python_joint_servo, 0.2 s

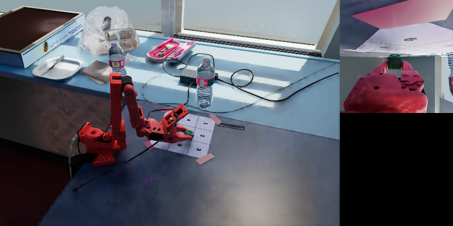R joints -30 7 77 -59 93, 196 120 26, 78 45 -43, -51 86 -1, 21. Camera 288 -372 529, -22 73 -65, 95 30 1
arm.servo_j([-0.526, 0.125, 1.352, -1.030, 1.629])
arm.gripper.move(0.021)

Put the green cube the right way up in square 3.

arm.servo_j([-0.511, 0.557, 1.318, -1.542, 1.636])
arm.gripper.move(0.008)
